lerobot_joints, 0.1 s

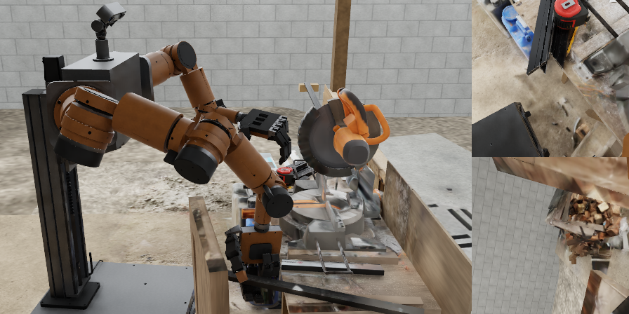R joints -23 60 144 46 -46 40 -87, 456 -442 14, 2 -97 -26, -50 -23 83, 71, tips -94 -70 152, -117 -142 154, -94 -162 152, -37 -90 43, -19 -109 35. L joints -114 -90 -46 100 -131 59 -48, 487 101 210, 3 0 -100, 97 24 3, 69, tips -96 71 152, -116 141 154, -92 160 152, -36 90 43, -19 109 35. Camera 553 -1776 902, -9 93 -34, 99 10 0
{"right_j1.pos": -23.5, "right_j2.pos": 59.7, "right_j3.pos": 144.3, "right_j4.pos": 45.6, "right_j5.pos": -45.9, "right_j6.pos": 40.0, "right_j7.pos": -87.4, "right_grip.pos": 47, "right_thumb_x.pos": -94.0, "right_thumb_y.pos": -70.4, "right_thumb_z.pos": 151.9, "right_index_x.pos": -117.3, "right_index_y.pos": -141.7, "right_index_z.pos": 153.7, "right_middle_x.pos": -94.1, "right_middle_y.pos": -162.2, "right_middle_z.pos": 152.0, "right_ring_x.pos": -37.1, "right_ring_y.pos": -90.3, "right_ring_z.pos": 43.0, "right_little_x.pos": -18.9, "right_little_y.pos": -109.2, "right_little_z.pos": 35.3, "left_j1.pos": -114.1, "left_j2.pos": -90.0, "left_j3.pos": -46.3, "left_j4.pos": 100.3, "left_j5.pos": -131.0, "left_j6.pos": 59.0, "left_j7.pos": -47.5, "left_grip.pos": 46, "left_thumb_x.pos": -96.1, "left_thumb_y.pos": 70.5, "left_thumb_z.pos": 152.2, "left_index_x.pos": -116.0, "left_index_y.pos": 141.1, "left_index_z.pos": 153.6, "left_middle_x.pos": -91.7, "left_middle_y.pos": 160.2, "left_middle_z.pos": 152.0, "left_ring_x.pos": -36.4, "left_ring_y.pos": 90.3, "left_ring_z.pos": 43.1, "left_little_x.pos": -18.5, "left_little_y.pos": 109.1, "left_little_z.pos": 34.9}

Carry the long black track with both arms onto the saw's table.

{"right_j1.pos": -23.4, "right_j2.pos": 60.4, "right_j3.pos": 144.1, "right_j4.pos": 45.4, "right_j5.pos": -45.9, "right_j6.pos": 39.9, "right_j7.pos": -86.8, "right_grip.pos": 47, "right_thumb_x.pos": -94.0, "right_thumb_y.pos": -70.4, "right_thumb_z.pos": 151.9, "right_index_x.pos": -117.8, "right_index_y.pos": -142.2, "right_index_z.pos": 153.6, "right_middle_x.pos": -94.7, "right_middle_y.pos": -163.0, "right_middle_z.pos": 151.9, "right_ring_x.pos": -37.1, "right_ring_y.pos": -90.3, "right_ring_z.pos": 43.2, "right_little_x.pos": -19.1, "right_little_y.pos": -109.4, "right_little_z.pos": 34.8, "left_j1.pos": -114.1, "left_j2.pos": -90.0, "left_j3.pos": -46.3, "left_j4.pos": 100.3, "left_j5.pos": -131.0, "left_j6.pos": 59.0, "left_j7.pos": -47.5, "left_grip.pos": 46, "left_thumb_x.pos": -96.1, "left_thumb_y.pos": 70.5, "left_thumb_z.pos": 152.2, "left_index_x.pos": -116.5, "left_index_y.pos": 141.7, "left_index_z.pos": 153.5, "left_middle_x.pos": -92.3, "left_middle_y.pos": 160.9, "left_middle_z.pos": 151.9, "left_ring_x.pos": -36.6, "left_ring_y.pos": 90.5, "left_ring_z.pos": 43.1, "left_little_x.pos": -18.3, "left_little_y.pos": 109.1, "left_little_z.pos": 35.6}
